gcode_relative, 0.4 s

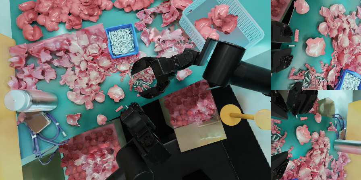R 526 128 65, 3 80 -60, 100 -4 0, 77. L 445 193 24, 57 17 -80, 30 -95 1, 15. Camera 452 155 752, 8 -3 -100, -40 -91 0

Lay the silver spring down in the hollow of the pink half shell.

T1 G91 G1 X0.0 Y0.0 Z0.0 A0.0 B0.0 C0.0 S76.4
T2 G91 G1 X0.2 Y0.1 Z-7.7 A0.0 B0.0 C0.0 S14.4
